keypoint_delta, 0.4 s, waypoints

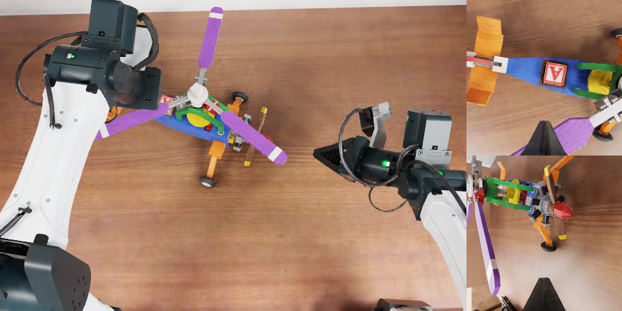R 153 731 282, -77 49 40, 54 84 1, 0. L -165 676 380, 6 91 40, 99 1 -15, 0. Camera 904, -1 93 36, 100 1 0

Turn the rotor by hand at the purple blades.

R500500500500500500500500500 L500538503501497506501497506
